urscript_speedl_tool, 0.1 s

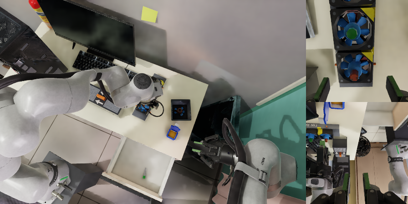R 191 861 58, -76 61 24, -31 0 -95, 21. L -39 1047 304, -1 100 3, 90 2 -44, 85. Camera 1147, 1 96 29, 100 -1 0

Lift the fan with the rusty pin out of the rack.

speedl(in_tool([0.000, 0.000, 0.000, 0.00, 0.00, 0.00]), a=5) # right
rq_move(192) # right
speedl(in_tool([0.000, 0.000, 0.000, 0.00, 0.00, 0.00]), a=5) # left
rq_move(0) # left
